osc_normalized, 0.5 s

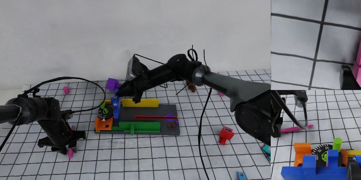R 433 105 142, 4 86 -50, 100 -6 -2, 12. L 278 286 18, -6 -1 -100, 19 -98 0, 27. Camera 24 39 577, 69 2 -72, -1 -100 -4

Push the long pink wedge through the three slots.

[0.000, 0.000, 0.000, 0.000, 0.000, 0.000, 1.00, 0.011, -0.003, 0.195, 0.000, 0.000, 0.000, 0.45]
